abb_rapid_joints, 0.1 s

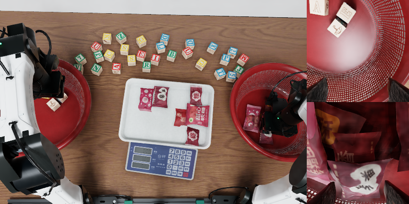R joints -24 100 59 -51 0 -19, 250 -369 39, -5 1 -100, -11 -99 -1, 51. L joints 16 104 98 -84 0 16, 320 343 185, 0 0 -100, 0 -100 0, 62. Camera 27 70 913, 35 -4 -94, -1 -100 4
T_ROB_R: MoveAbsJ [-24.3,100.5,58.6,-51.5,0.0,-18.9], vmax, fine, tool0;
T_ROB_R: g_MoveTo 50.7;
T_ROB_L: MoveAbsJ [15.5,104.4,98.5,-84.5,0.2,16.1], vmax, fine, tool0;
T_ROB_L: g_MoveTo 62.4;

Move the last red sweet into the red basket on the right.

T_ROB_R: MoveAbsJ [-24.8,98.9,58.6,-51.1,-0.5,-19.5], vmax, fine, tool0;
T_ROB_R: g_MoveTo 51.5;
T_ROB_L: g_MoveTo 62.1;
